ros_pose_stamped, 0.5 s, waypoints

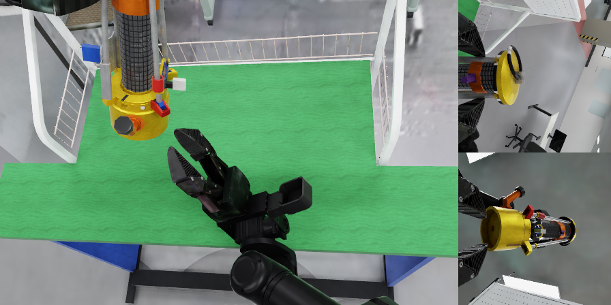R 415 7 296, 30 45 84, 94 3 -35, 37. L 498 23 530, -1 -94 -33, -93 -11 35, 57. Camera 160 -200 874, 38 19 -91, 10 -98 -16
right_pose: {position: {x: 0.4148, y: 0.0075, z: 0.2964}, orientation: {x: -0.280, y: -0.040, z: -0.637, w: 0.717}}
right_gripper: {position: 0.0367}
left_pose: {position: {x: 0.4979, y: 0.0235, z: 0.5298}, orientation: {x: 0.671, y: -0.463, z: 0.322, w: 0.481}}
left_gripper: {position: 0.0570}

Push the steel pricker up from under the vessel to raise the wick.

right_pose: {position: {x: 0.4155, y: -0.0605, z: 0.2783}, orientation: {x: -0.304, y: -0.061, z: -0.632, w: 0.710}}
right_gripper: {position: 0.0604}
left_pose: {position: {x: 0.4946, y: 0.0402, z: 0.5254}, orientation: {x: 0.665, y: -0.467, z: 0.328, w: 0.481}}
left_gripper: {position: 0.0165}
